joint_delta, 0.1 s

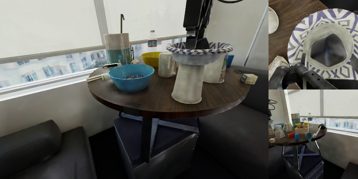R joints 40 -28 -9 -135 -6 107 17, 358 191 153, 0 -1 -100, -30 95 0, 81. Camera 193 490 196, 75 -47 -47, -56 -82 -7

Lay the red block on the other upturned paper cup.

R501496503546502449498499
